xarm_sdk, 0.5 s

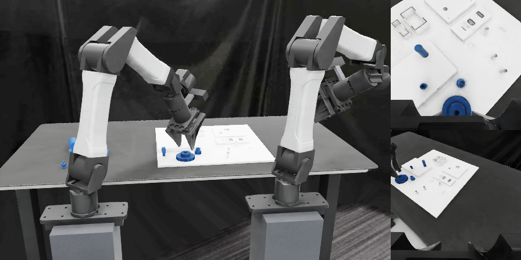R 239 -432 157, 67 46 -58, 58 -82 1, 47. L 325 -17 53, 40 -36 -84, -66 -75 0, 51. Camera -843 66 496, 94 -9 -32, -10 -100 0
right.set_servo_cartesian([239.3, -431.7, 157.1, 179.1, -54.6, 35.9])
right.set_gripper_position(545)
left.set_servo_cartesian([325.0, -17.3, 53.0, -179.9, -32.7, -41.7])
left.set_gripper_position(584)

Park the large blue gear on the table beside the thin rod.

right.set_servo_cartesian([239.3, -431.7, 157.1, 179.4, -54.6, 35.5])
right.set_gripper_position(554)
left.set_servo_cartesian([323.6, -15.8, 30.7, -179.8, -29.9, -41.6])
left.set_gripper_position(579)
